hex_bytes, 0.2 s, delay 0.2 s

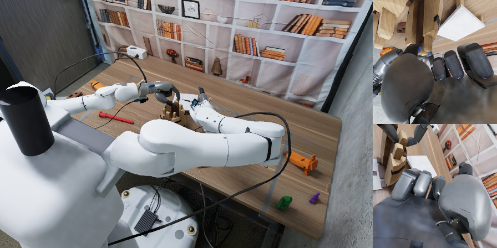R 63 769 919, -41 -9 91, -6 -99 -12, 52, tips -67 -133 233, -64 -198 232, -28 -136 138, -7 -141 132, 7 -152 120. L -45 807 888, 49 86 -14, 41 -8 91, 9, tips -59 157 216, -60 177 217, -32 148 126, -15 158 120, 5 162 111. Camera 965, 0 73 68, 100 0 0

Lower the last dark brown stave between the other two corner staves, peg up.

8008008008008008006BF8008008008008008008008008008008008008008008008088018037E880980EBC97D37B881F7E2842817800800800800800800800800800
